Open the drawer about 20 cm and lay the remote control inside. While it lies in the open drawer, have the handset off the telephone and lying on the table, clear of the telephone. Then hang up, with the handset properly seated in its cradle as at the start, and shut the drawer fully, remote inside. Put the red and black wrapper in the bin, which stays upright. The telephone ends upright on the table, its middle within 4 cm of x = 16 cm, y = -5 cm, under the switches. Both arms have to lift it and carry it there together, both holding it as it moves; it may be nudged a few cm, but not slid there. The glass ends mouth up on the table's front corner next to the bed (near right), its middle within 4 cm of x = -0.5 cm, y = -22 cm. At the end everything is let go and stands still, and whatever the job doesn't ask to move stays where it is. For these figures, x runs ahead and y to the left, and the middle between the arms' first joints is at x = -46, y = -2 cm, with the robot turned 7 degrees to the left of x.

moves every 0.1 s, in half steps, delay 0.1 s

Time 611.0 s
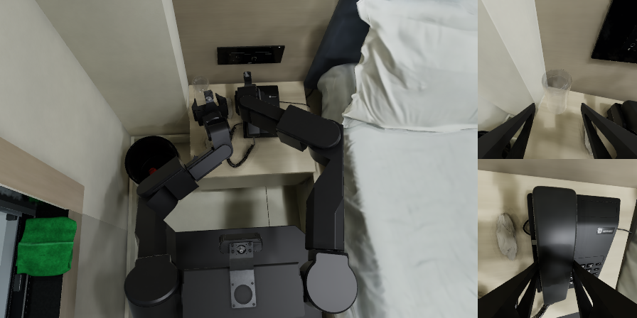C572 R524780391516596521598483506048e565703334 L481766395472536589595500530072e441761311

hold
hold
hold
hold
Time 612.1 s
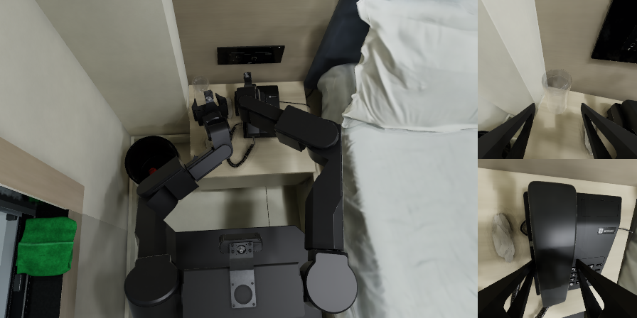C572 R525781391518596521598481505064e564703334 L481766395472536589595500530072e441761311

R490492500
R490492500
R492492500
R489480502
R490472500
R489442502502496502500
R490420498503494503500
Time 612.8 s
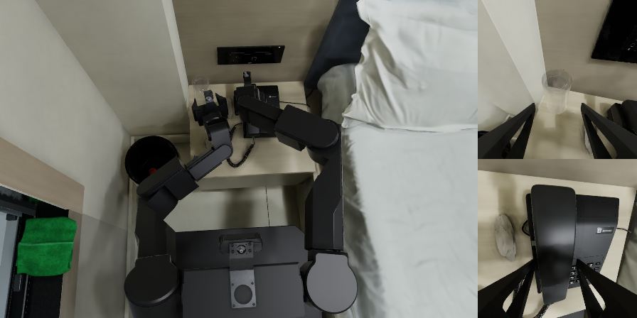C572 R524779391518596521598481505065e564702334 L481766395472536589595500530072e441761311

R493414494510488508527
R497422485512482513527
R510440474512478519515
R510448472516474520500
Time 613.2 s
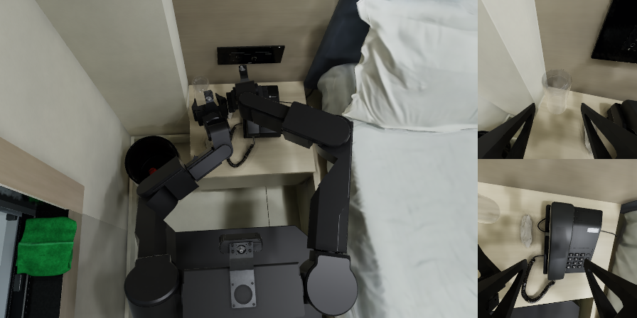C572 R520765389510595529598486514091e570694332 L481766395472536589595500530072e441761311

R504454464516470522500
R500452463518468520500
R501450466518470520500
R505448466518470520500
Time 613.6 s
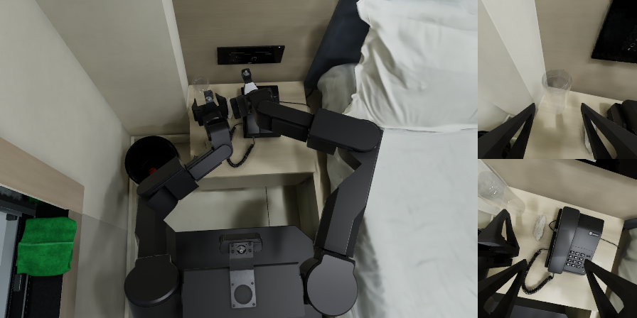C572 R520757383489591540594497533091e587692328 L481766395472536589595500530072e441761311

R505448468518470520500
R507448467518472520500
R507448469520472521500
R507450469520472521500
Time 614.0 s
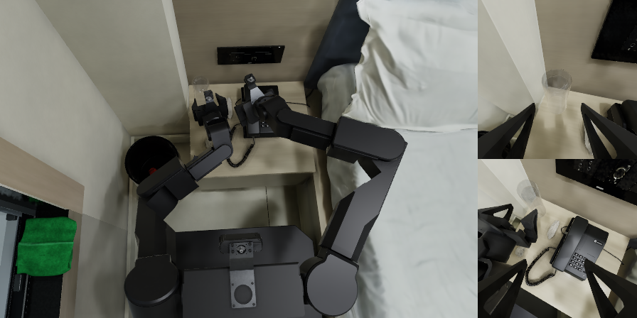C572 R519749377467583546584504554091e601693322 L481766395472536589595500530072e441761311

R509454467518474520500
R511456468518474520500
R511460468516472520500
R513460470516474520500
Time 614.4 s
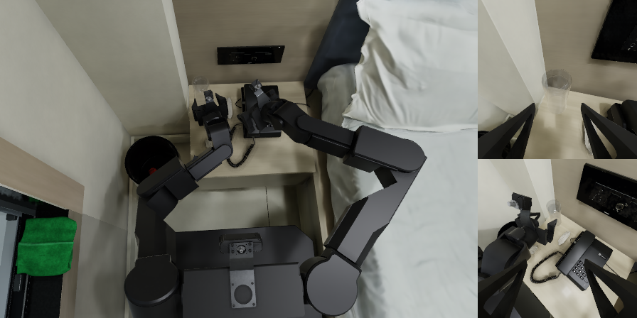C572 R518739371445570546569507572091e612694316 L481766395472536589595500530072e441761311

R512458474518476520500
R510458472518474520500
R512460472516474520500
R514460474517476518500
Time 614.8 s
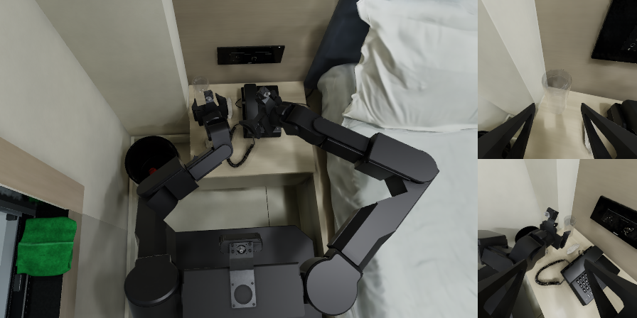C572 R516731364426555540551506586091e620697310 L481766395472536589595500530072e441761311

R516462481517482518500
R515466487515484516500
R517478496510490510500
R518484504505498507500
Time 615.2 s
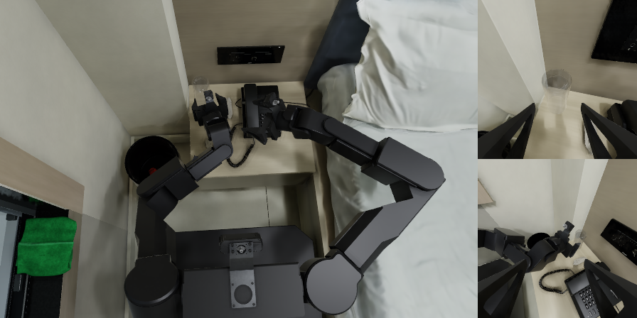C572 R516724358414542530534501594091e625698306 L481766395472536589595500530072e441761311

R517492506
R517496508
R517498508
R517496508
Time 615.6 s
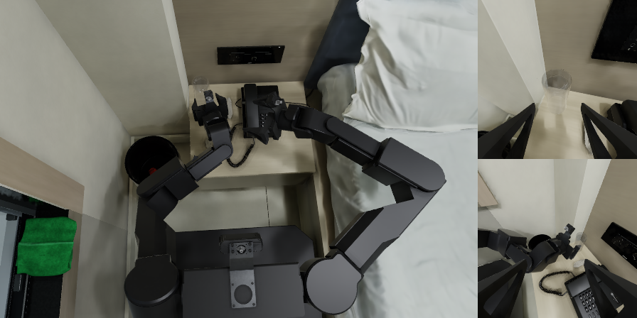C572 R516723358413540529532501595091e625699306 L481766395472536589595500530072e441761311

R516496510
R514496509
R511498506
R506500501
hold
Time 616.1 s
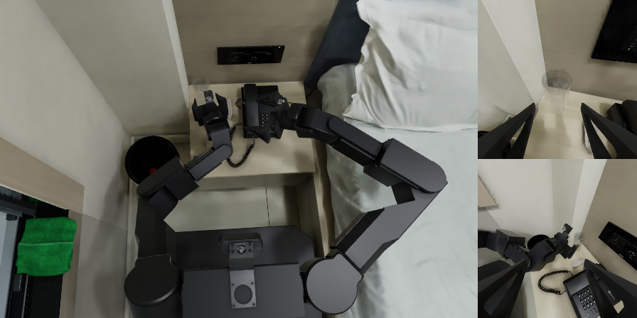C572 R518723359413539531534501594091e626699305 L481766395472536589595500530072e441761311

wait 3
L499504504498500500500
L496506509496500499500
L489512524492500498500
L482512535492498498500
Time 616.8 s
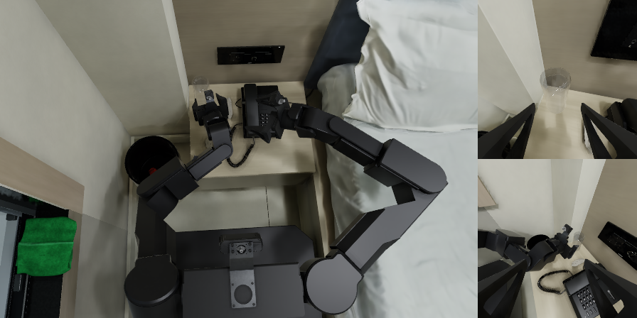C572 R518723359413539531534501594091e626699305 L482768396473538589596500529072e441761311

L474514543494496499500
L478520546493498496500
L477524540494496499500
L478518536
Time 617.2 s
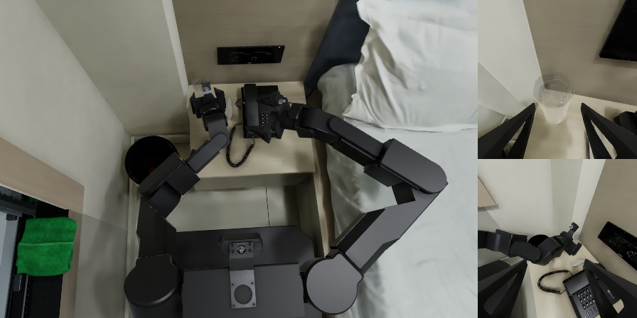C572 R518723359413539531534501594091e626699305 L479770404474541587596500528072e443760312

L483518529
L487516524
L488512518
L489508512
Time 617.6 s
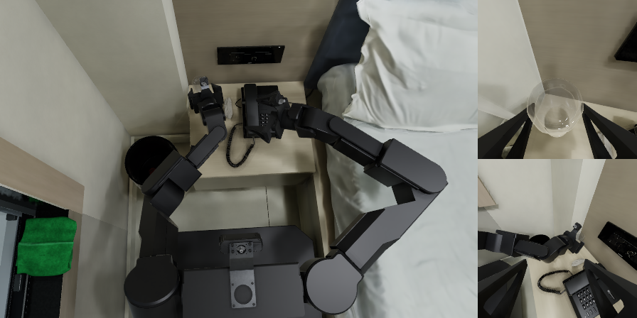C572 R518723359413539531534501594091e626699305 L477773410473542587596501529072e445759313

L492504507
L495500505
L497500503498500498474
L498500502498500498474
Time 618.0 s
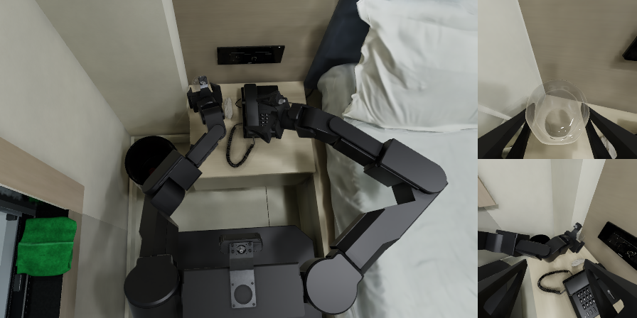C572 R518723359413539531534501594091e626699305 L476774411473542587596501530067e445759313

L498498502500498498485
L498500502500498498488
L498500502500500498488
L498500500500500500488
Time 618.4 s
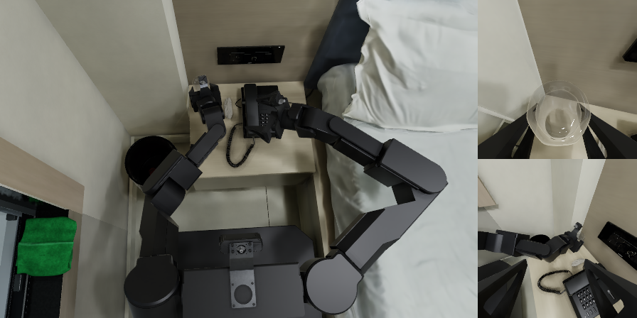C572 R518723359413539531534501594091e626699305 L476774411473542586595500530059e445759313

L498496498
L500490498
L503480488
L504470480
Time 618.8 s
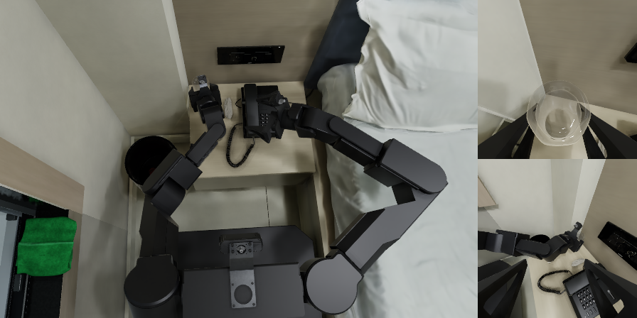C572 R518723359413539531534501594091e626699305 L476774410473544585595500531059e445759313

L513456462505502503490
L512444447507502504490
L515452460508506502490
L519452459511508498490
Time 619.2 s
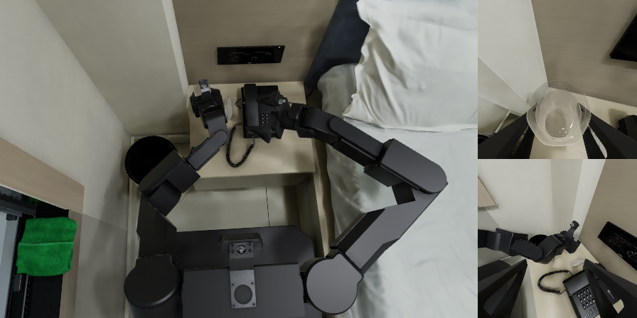C572 R518723359413539531534501594091e626699305 L478770403472546584595500531059e442758313

L516450446511508496490
L512454456511508496490
L507464467515512489490
L504470470516518483490
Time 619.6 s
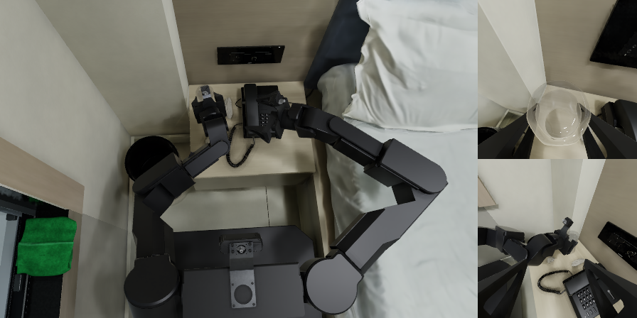C572 R518723359413539531534501594091e626699305 L482762395477542588596495527059e438758311

L499476467516522473490
L490476473519520471490
L491472476521520470490
L491468476521520470490
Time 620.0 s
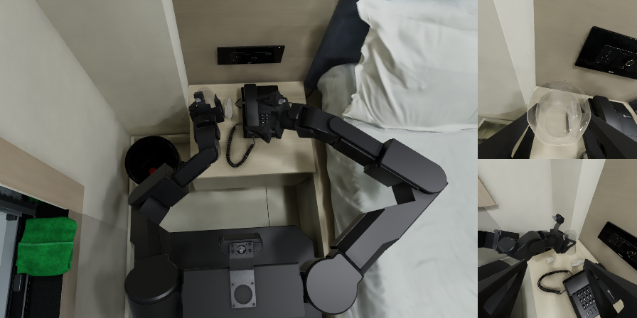C572 R518723359413539531534501594091e626699305 L484759391498535594597476510059e433767303

L487468475521520472490
L485468476521520472490
L485470476521518472490
L485470476521518472490
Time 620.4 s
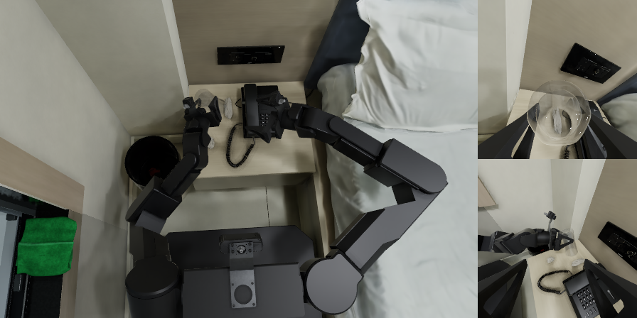C572 R518723359413539531534501594091e626699305 L485754388520521596589456490059e429775293

L487472477518518473490
L482472478520516474490
L482472478520518474490
L484476478518518473490
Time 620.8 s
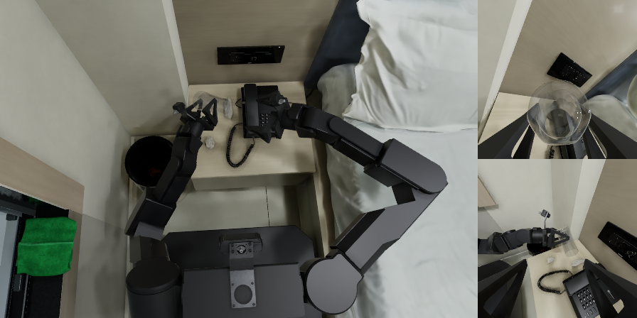C572 R518723359413539531534501594091e626699305 L485749384538502592575441471059e427781284

L482480482518518475490
L481486484516516475490
L480492487516516475490
L483492486516518475490
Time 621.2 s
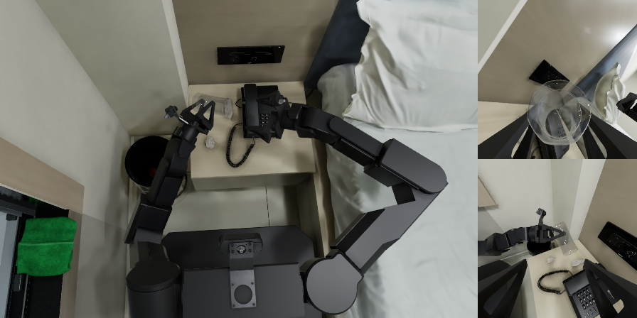C572 R518723359413539531534501594091e626699305 L486742379551480584555433451059e425784279

L484496488511516476490
L482494490511516476490
L488496491504516474490
L488500497495514474490
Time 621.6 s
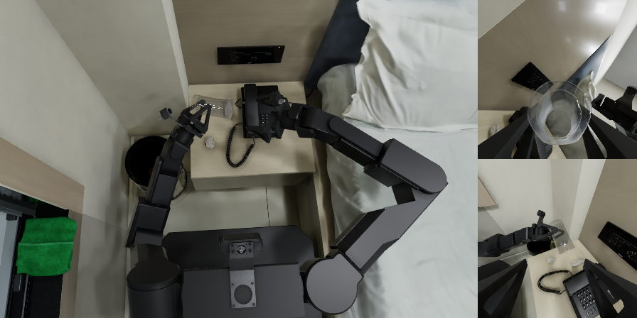C572 R518723359413539531534501594091e626699305 L484739376557462573533429438059e426786276

L495500497488514473490
L501502496482516471490
L501500494480516471490
L501498494480514471490
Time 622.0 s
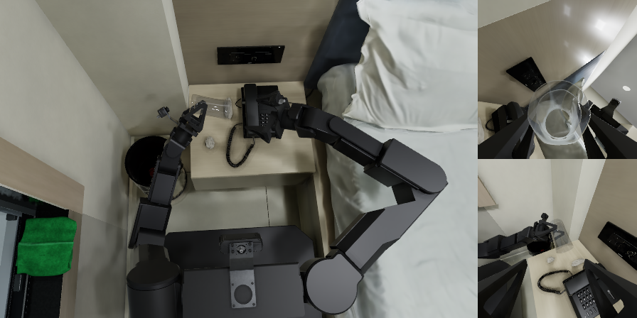C572 R518723359413539531534501594091e626699305 L483740376557459571511418444059e428787275

R496502501 L502490490484514472490
R491504504 L503486488484516472490
R478510507 L503486488484516472490
R465516509 L500486490484516472490
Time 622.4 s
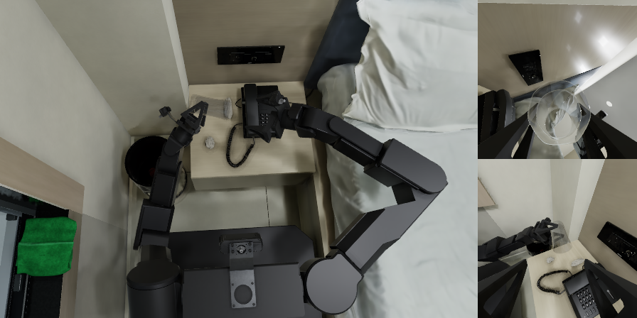C572 R518723359414539532535500594091e626699305 L483741377557460572487410459059e431789275

R453520508 L503486488485516474490
R452520506 L500486490488512479490
R460520506 L500486490491508484490e539516490
R474516505 L500488490498504489490e545518491
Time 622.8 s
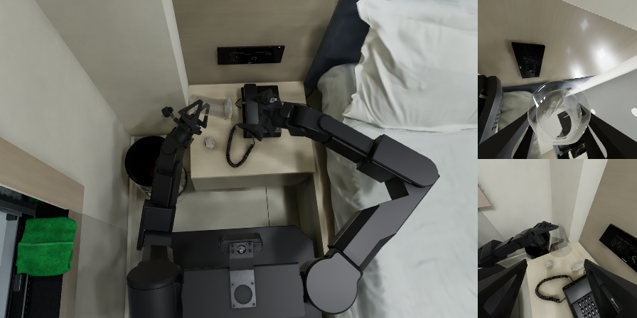C572 R512725361413538532535500594091e622700309 L483741377557460571469409474059e434790274

R477518503 L500486490498502489490
R477516503 L500490490496504491490
R473518502 L496488491498504489490e534512493
R473518500 L498488489498504491490e544514493
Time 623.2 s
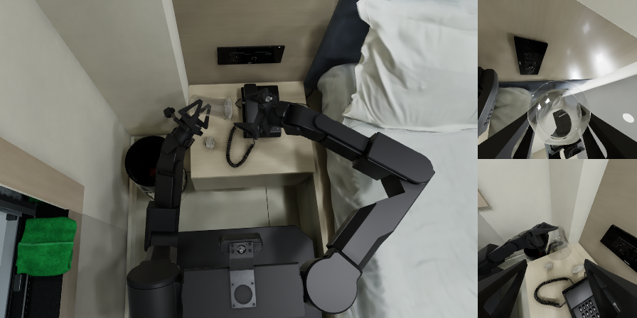C572 R510726363413538533535500594091e620701311 L483741377557459571462410480059e440792274

R477518501 L502488492498502491490
R479516502 L498488489499502494490
R479516502 L494490490497504493490
R482514500 L498488491e526506495
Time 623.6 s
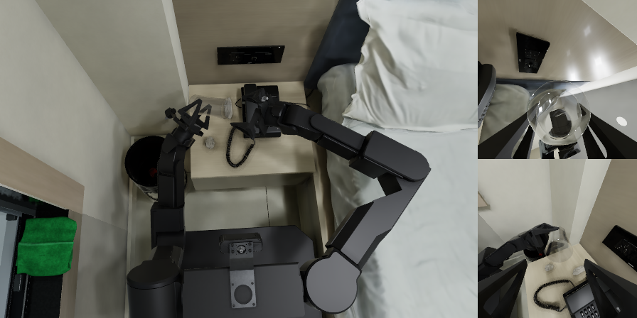C572 R508727363413538532535500594091e618701313 L483741377557460572456411485059e445793273

R484514499 L500488492e526506495
R488510497 L500488492505496497490
R488510497 L500490490
R488510497 L500490492
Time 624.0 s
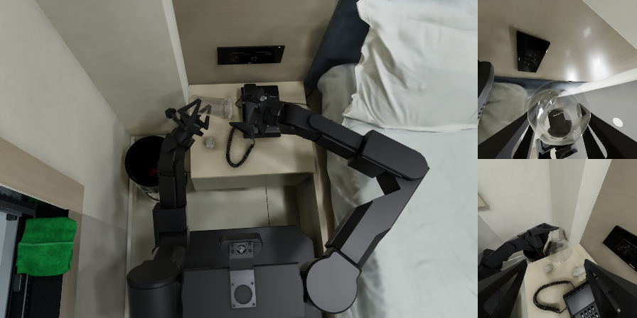C572 R507727364413538532535500594091e617701314 L483740376557459571454412486059e448794273

R488510497 L501494494
R490508498
R496504499
hold
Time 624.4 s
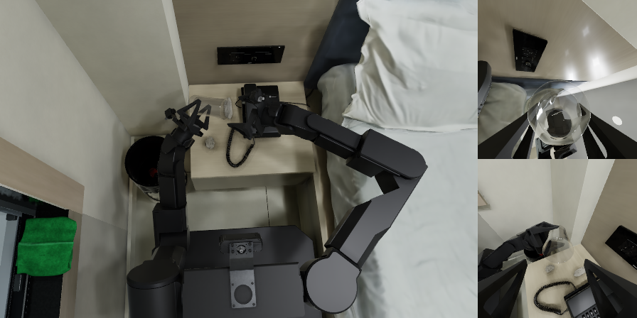C572 R506728363413539531534501594091e616701314 L483739376556458571454413484059e448794273

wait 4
R496502501
R491504504
R477510511
R469514518
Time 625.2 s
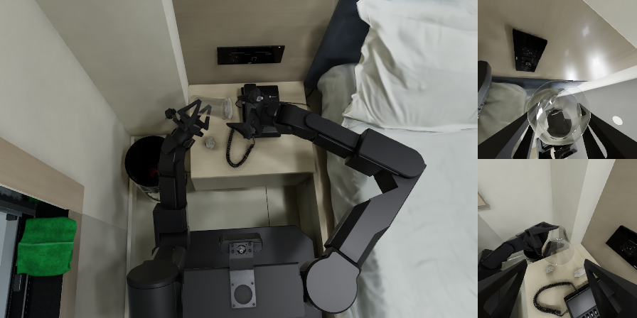C572 R504729364413539531534501594091e615702315 L483739376556458571454413484059e449794273

R461518520 Le516502500
R460520522 Le518502500
R461520520
R463520519
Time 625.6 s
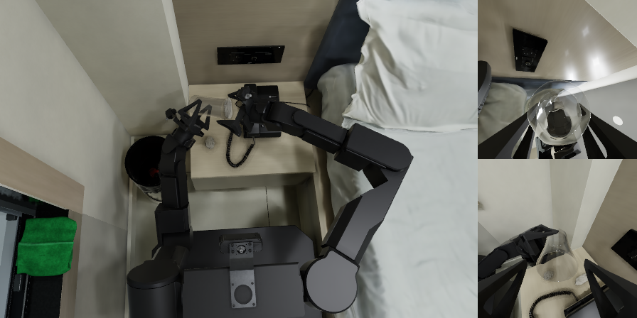C572 R497732367413539531534501594091e608703320 L484739376556458571454413484059e451795273

R470514514
R479512512
R490506508
R497504505
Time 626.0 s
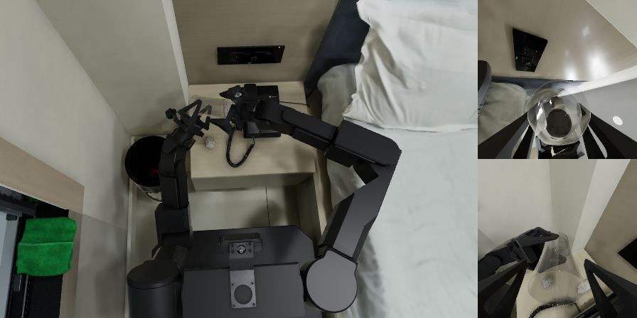C572 R491735370413539531534501594091e603705324 L484739376556458571454413484059e451795273

R500500502500500500460
R500500500500500500460
R500500500502500500473
R500500500500500500490
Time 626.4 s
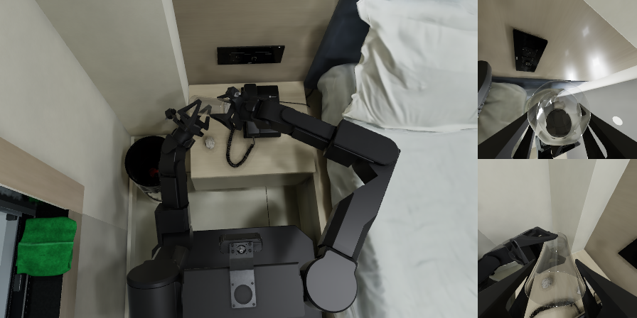C572 R491735370413539531534501594061e602705324 L483739376556458571454413484059e451795273

R502500500500500500490
R502500500500500500490
L500502500500500500528
L500502500500500502528
L500502502500500502521
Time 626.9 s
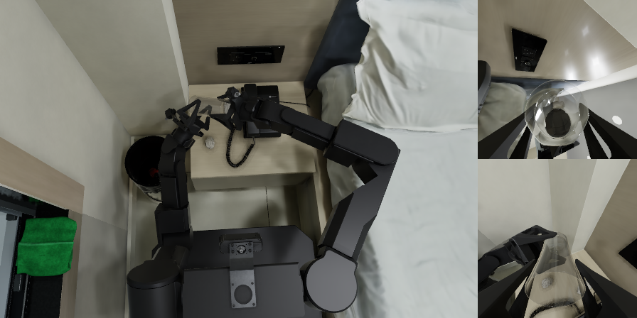C572 R491736370413539531534501594061e602705324 L483739375556457571454413484074e451795273

R502490502 L499506504
R500486502 L499508504e508500500
R500486502 L499508504e508500500
R500488502 L499504504
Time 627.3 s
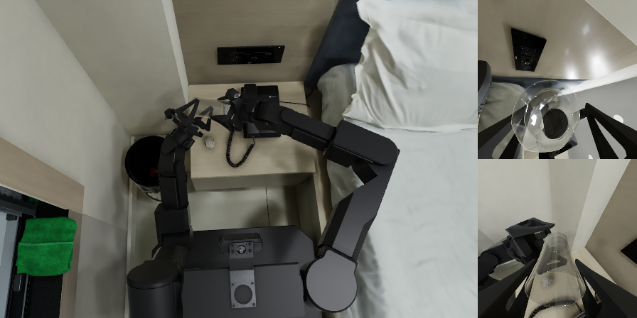C572 R491738370414540531534502594061e602705324 L483739375557458571455412483085e451795273

R506486501 L501504496
R511484498 L498508489
R522482493502500498490 L485516476
R538484488 L472526461
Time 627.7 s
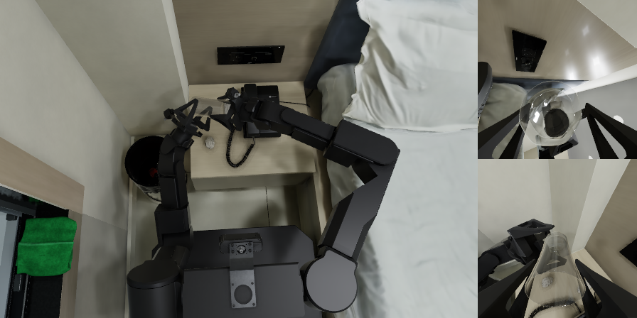C572 R491736370414540531534501594061e603705323 L483740375557458571455412484085e451795271

R557492484498500491490 L461528455
R568502480494500482490 L457524454
R570514479491500477490 L467514466e501512466
R571526477490500473490 L478506477e511508478
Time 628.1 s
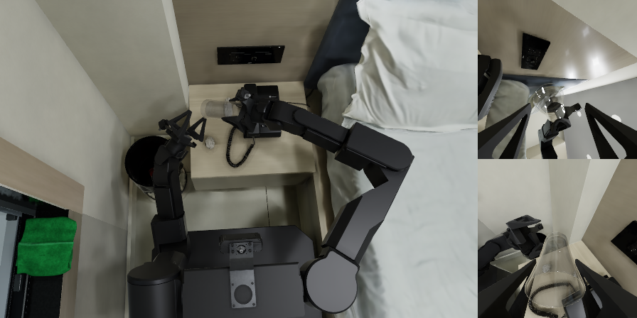C572 R502735367418548530534500594061e610702319 L477745367557458571454412485085e449798263

R551528483490500479490 L488500489
R551528481491500477490 L500500492
R560530478490500473490 L501502494
R555522483492500480490 L501502496
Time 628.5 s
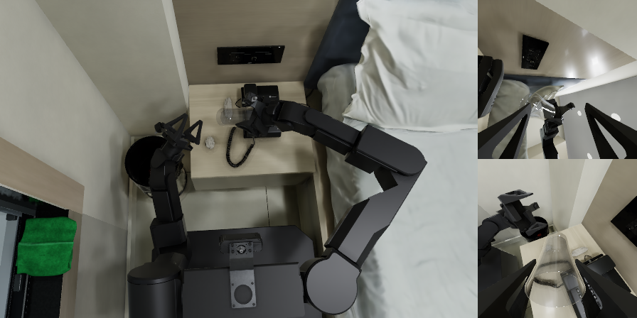C572 R512741364427564526533500594061e614698315 L475745365557458571455412484085e450798261

R560526487491502477490 L501502496
R564534481488500471490 L501502496
R552526485491502477490
R557526484490502479490
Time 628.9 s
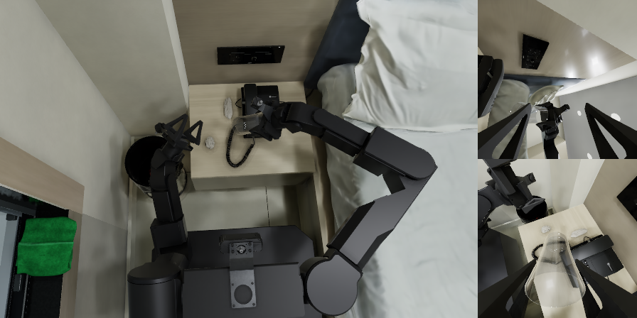C572 R523745361440577522533500594061e618695312 L475745365556458571455412484085e450799261

R564534477488500473490 Le512502501
R557528482490502479490 Le512502501
R557528484490502479490
R564530477488500473490
